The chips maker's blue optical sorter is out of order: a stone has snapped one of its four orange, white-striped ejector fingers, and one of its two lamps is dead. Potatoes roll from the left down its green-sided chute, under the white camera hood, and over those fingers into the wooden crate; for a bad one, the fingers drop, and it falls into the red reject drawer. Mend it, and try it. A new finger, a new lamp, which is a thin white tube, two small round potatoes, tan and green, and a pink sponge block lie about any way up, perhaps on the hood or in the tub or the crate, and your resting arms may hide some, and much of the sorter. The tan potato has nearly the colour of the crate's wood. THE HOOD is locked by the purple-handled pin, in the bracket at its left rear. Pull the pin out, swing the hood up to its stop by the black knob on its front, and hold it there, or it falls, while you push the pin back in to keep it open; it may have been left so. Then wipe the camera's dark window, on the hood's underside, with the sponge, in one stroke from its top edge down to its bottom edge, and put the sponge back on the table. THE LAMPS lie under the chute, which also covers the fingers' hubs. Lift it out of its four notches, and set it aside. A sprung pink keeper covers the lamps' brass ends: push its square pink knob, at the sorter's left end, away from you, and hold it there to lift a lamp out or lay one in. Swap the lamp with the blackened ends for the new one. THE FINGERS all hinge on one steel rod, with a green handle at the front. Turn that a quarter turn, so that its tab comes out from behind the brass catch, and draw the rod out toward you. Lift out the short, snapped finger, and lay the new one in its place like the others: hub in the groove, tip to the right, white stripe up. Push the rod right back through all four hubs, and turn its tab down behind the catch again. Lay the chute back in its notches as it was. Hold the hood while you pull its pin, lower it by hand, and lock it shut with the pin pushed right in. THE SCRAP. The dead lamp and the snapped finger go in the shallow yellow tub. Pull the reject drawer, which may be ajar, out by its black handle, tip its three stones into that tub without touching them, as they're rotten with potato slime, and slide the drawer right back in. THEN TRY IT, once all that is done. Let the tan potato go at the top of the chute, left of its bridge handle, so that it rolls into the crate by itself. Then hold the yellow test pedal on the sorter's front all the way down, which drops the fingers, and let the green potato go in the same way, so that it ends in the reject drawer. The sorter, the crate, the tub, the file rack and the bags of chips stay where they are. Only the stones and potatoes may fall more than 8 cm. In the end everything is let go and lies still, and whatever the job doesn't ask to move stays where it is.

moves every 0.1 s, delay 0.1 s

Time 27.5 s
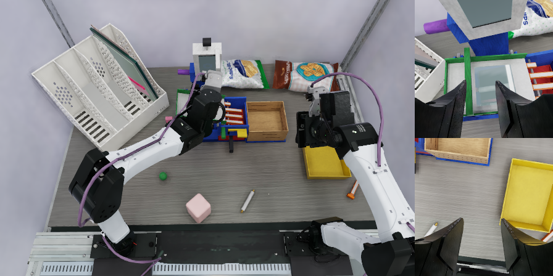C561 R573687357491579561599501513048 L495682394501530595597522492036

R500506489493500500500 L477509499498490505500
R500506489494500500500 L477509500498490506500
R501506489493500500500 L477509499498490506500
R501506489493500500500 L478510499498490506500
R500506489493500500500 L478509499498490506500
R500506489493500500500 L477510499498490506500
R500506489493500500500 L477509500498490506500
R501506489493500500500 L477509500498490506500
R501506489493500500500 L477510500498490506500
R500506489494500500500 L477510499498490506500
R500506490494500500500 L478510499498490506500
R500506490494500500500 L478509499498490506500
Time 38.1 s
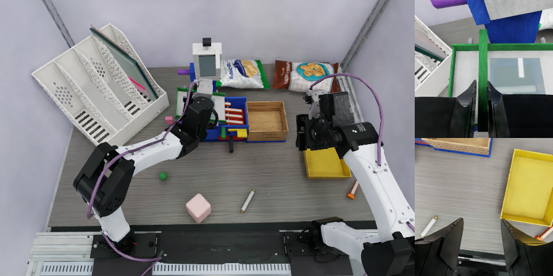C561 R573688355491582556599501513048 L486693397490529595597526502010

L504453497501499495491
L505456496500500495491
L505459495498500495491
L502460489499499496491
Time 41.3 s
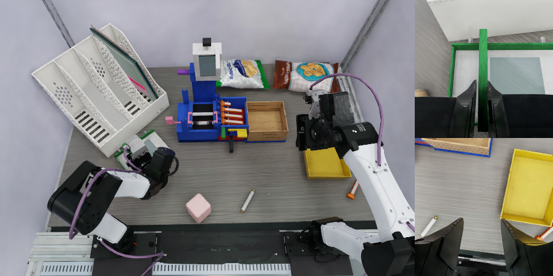C561 R573688355491582556599501513048 L432727361436533570575503566010

L508493507505501497491
L506494506504501497491
L506494506504501497491
L506495506504501497491
L506495506503501498491
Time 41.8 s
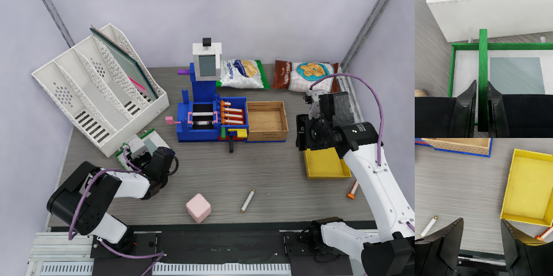C561 R573688355491582556599501513048 L432727361437533570575502566010

L506496506503501498491
L506496505503501498491
L506496505503501498491
L505496505503501498491
L505496505503501498491
L506496505503501498491
L505496505503501498491
L505496505503501498491
L505496505503501498491
L505496505503501498491
L505496505503501498491
L505497504
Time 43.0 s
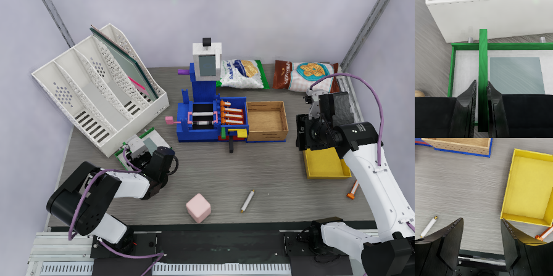C561 R573688355491582556599501513048 L433726362437532571575500566010

L504497503
L504498503
L503498502
L503498502
L503498502
L503498502
L503498502
R483501497494497501500 L503498502501500499527
R466503494489495501500 L502499502500500499527
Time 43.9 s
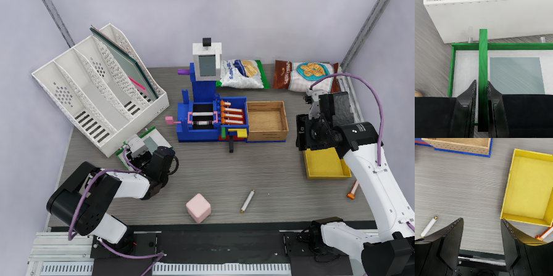C561 R573688355491582556599501514048 L433726362438532571575499566011

R445502493485490501509 L505495507502500499524
R435498494486489500509 L507491511503500498500
R434495491488489499514 L507479503502499500500
R435496488488490498509 L506468493500498502500
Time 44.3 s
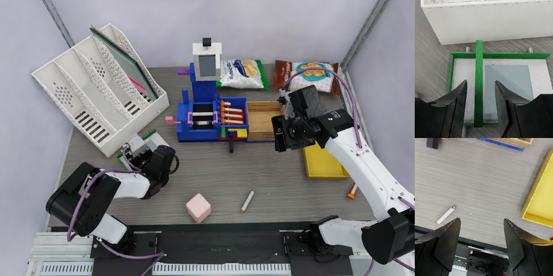C561 R555691353483589542596506528057 L434724363438531573575496566034

R438499482489491496513 L510466493496500495500
R440500478489491495508 L512468497493502487500
R442503471490492494512 L517476512492508478494
R444503468491492493507 L523485523491516470494
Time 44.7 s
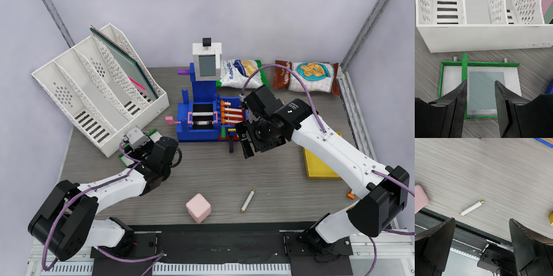C561 R530692346479594526590508544073 L441708367446534577576481562034

R448504463493492492511 L528508528491522467488
R450505461494492491507 L536526529492528465492
R454507456495492490507 L543533531498534465486
R457508455495492490500 L547531534505537465490
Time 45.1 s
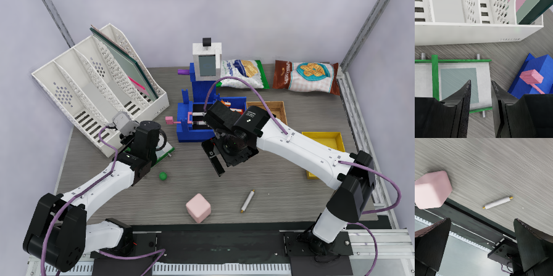C561 R513695335482597516584507554083 L445707375468548582575460553023

R462510451496492489500 L544521527512539469487
R465510449497493489500 L542505523518541471493
R472519453499494490500 L537486511525542476486
R477528458500495491500 L531474503530543479491
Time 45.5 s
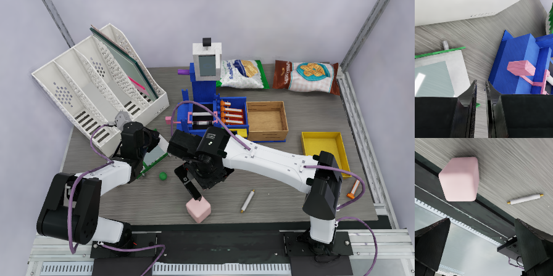C561 R498700319488599509577504564085 L452717382507548588570435530007

R490532475501498493500 L527473489531543485500
R496532491503501496500 L525475481532542490500
R501523501503503498500 L526482492528532495500
R501512506504503499500 L527488506523522499500
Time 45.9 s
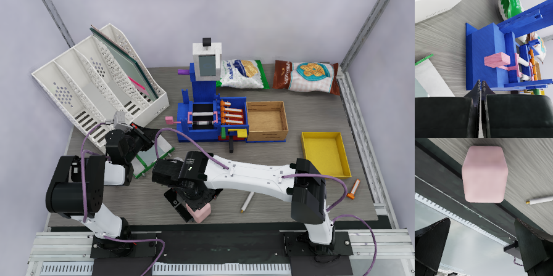C561 R494709309494600506574500568085 L456714383540523589561421492000

R495499508503501502500 L522490509517514501500
R492492510503499504500 L514487509513509501500
R495492508503499503500 L509486499509507500500
R496492508502499502500 L508494490504507499500
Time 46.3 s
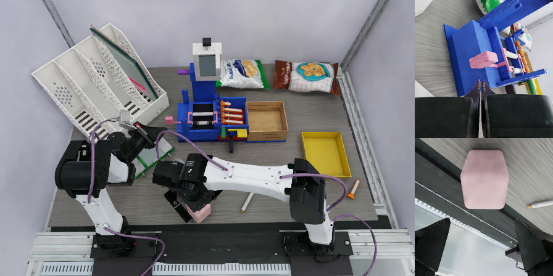C561 R494711309493600507574501567085 L461713385551511585558422475000

R496492506502499502500 L507499489501506500500
R497492507 L506501490500506500500
R497492506 L505502491499505500500
R497493506 L505502492499504500500
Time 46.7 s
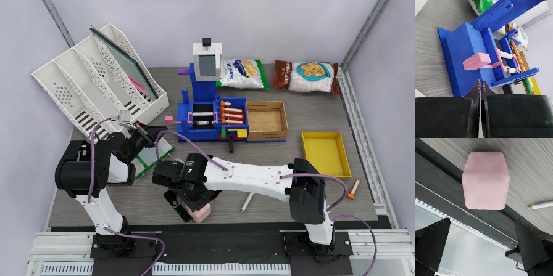C561 R493711309492599507574501567085 L462711384553508584557423472000

R497493506 L504502492499504500500
R497493506 L504503492499504500500
R497493506 L504504492499503500500
R497493506 L503504492499503500500
R498493505 L503504493499503500500
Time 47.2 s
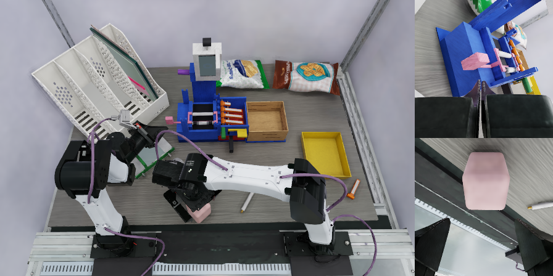C561 R493710309492599507574501567085 L462711384553508584557423471000

R500496504 L503503493499503500500
R502498502 L503503493499503500500
R503499501 L503503493499503500500
R503499501 L503503493499503500500
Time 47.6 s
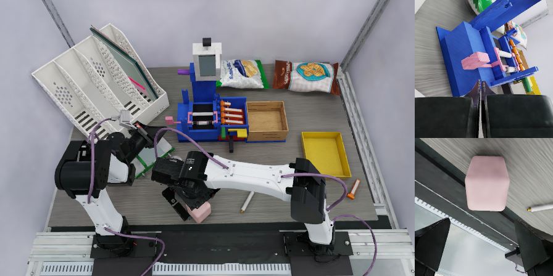C561 R492709310490599508573502568085 L462711384553508584557423472000

R503499501 L503503493499503500500
R503499501 L503503494499503500500
R503499501 L502501496
R503499501 L501500498
R502499501
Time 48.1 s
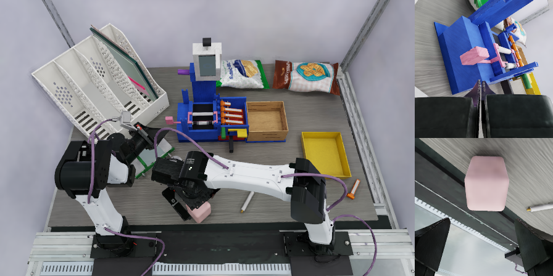C561 R492709310490599508573502568085 L463712382555509583556422471000

hold
hold
hold
hold
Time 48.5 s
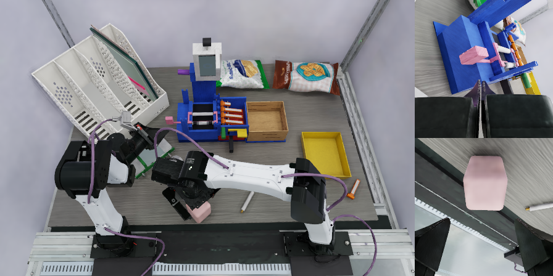C561 R492709311491599509573501568085 L463712382556509583556422471000

hold
R504509499496501495500
R507517498491502490500
R506527498489502488500
R505534497487502488500
R506537493489501491500
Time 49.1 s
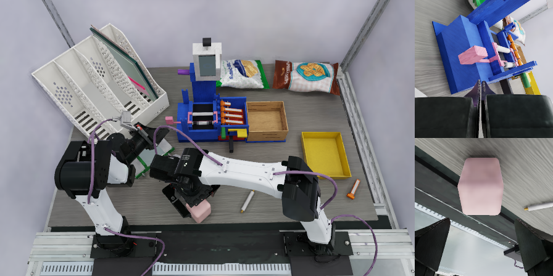C561 R493713312497600505575499566085 L463712382556509582556422471000

R504535492492501496500
R502530491495500499500
R502530492496500499500
R500522493496500500500
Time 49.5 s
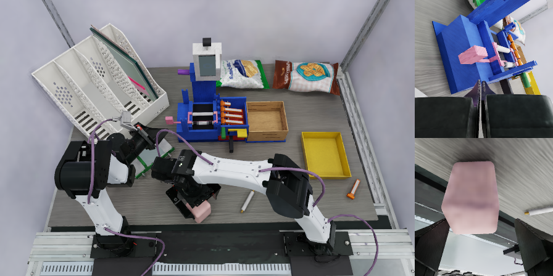C561 R495721313504600500576497565085 L463712382556509582556422471000

R499517493497500500500
R501514493496500500500
R502513492496500499500
R503512492496500499460
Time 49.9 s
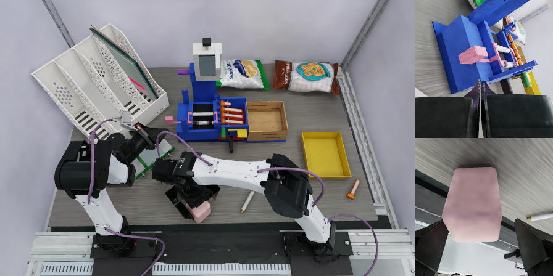C561 R494723313502600501576498565085 L463712382556509582556422471000

R503511492496500498460
R504511492496500498460
R504511493496500498460
R504511493496500498460
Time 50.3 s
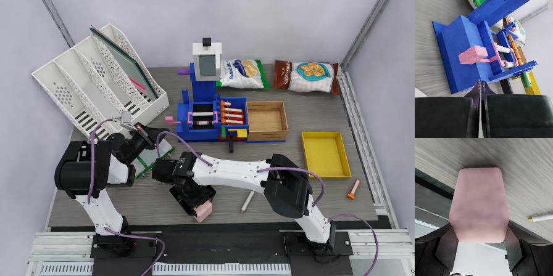C561 R493723313501600500576499565054 L463712382556509582556422470000

R504511492496500498460
R503490493497500499490
R501469494498500501490
R494452505506497506490
R487439515515495510490
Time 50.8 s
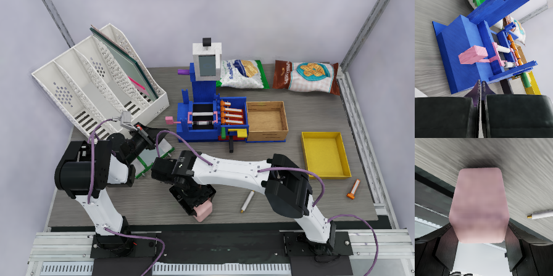C561 R492719313500600501576499565054 L463712382556509582556422470000

R480446530527494515490
R474452541535494519490
R471451547540496522490
R466446553543498525490
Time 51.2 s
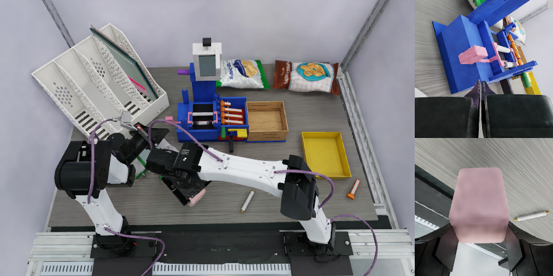C561 R487706321488597522573494568054 L463712382556509582556422470000

R469438553543502525490
R471429551543505526490
R478425555541510527490
R486424559540513527490
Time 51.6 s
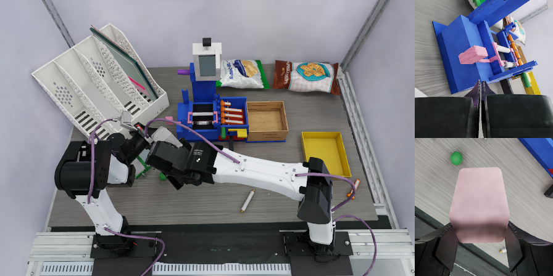C561 R480691336470578555575484564054 L463712382556509582556422470000

R496426563538516526490
R503428566537519525490
R515427566535522525490
R523426562534524525490
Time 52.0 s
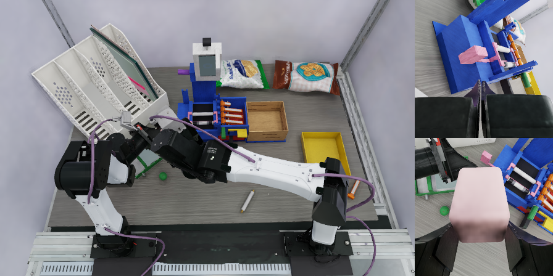C561 R479675352466550580585480548054 L463712382556509582556422471000

R533425553532525525490
R541423546531527525490
R546430539527526524490
R549438535524525523490
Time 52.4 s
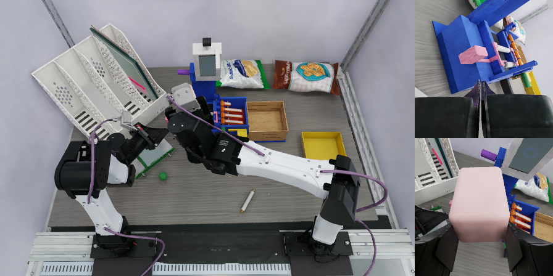C561 R488660369481521596596484523054 L463712382556509582556422471000

R532454533518517520490
R514466533514509517490
R502477521509503513490
R494486512506499509490
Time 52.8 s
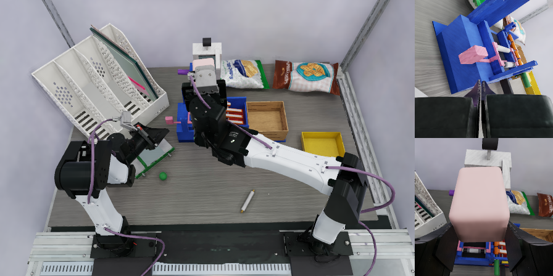C561 R499648381498503600600496502054 L463712382556509582556422471000

R493494504504499505490
R494496502503499504490
R494496501503499505490
R494497502503499505490
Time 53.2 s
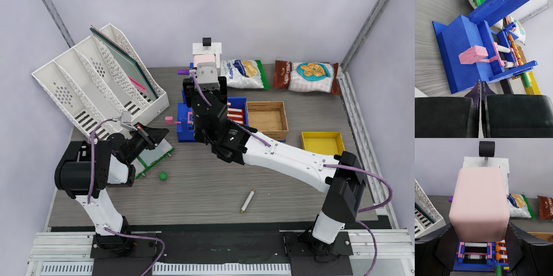C561 R498648381498502600600497502054 L463712382556509582556422471000

R494497502503499505490
R494497502503499504490
R494498501502499504490
R495499501502499504490
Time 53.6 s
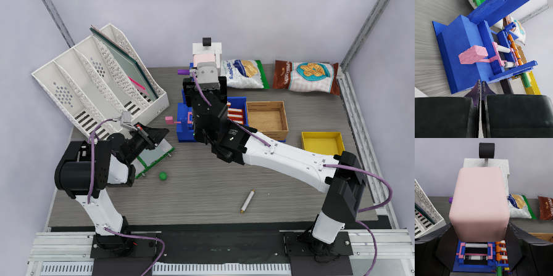C561 R498647381498501600600497502054 L463712382556509582556422471000

R495499501502499504490
R495499501502499504490
R495499501502499504490
R495499501502499504490
R495498502502499504490
R495499501502499504490
R496500501501499503490
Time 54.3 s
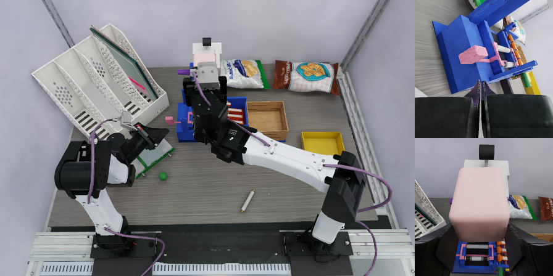C561 R498647382498500600600499502054 L463712382556509582556422471000

R496501501
R497501501
R497501500
R496501500
R496501500
R497501501
R497501501
R497501501
R497500500
R497501500
R497501500
R497501500
R495499507502498503490
R494498514502497504490
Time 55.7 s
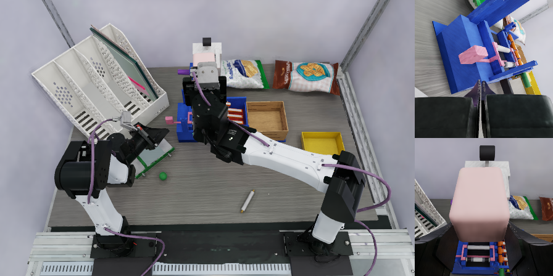C561 R498647382498500600600500502054 L463712382556509582556422471000

R494498513502497504490
R495500514501498502490
R495498511500497503490
R496497510499498503490
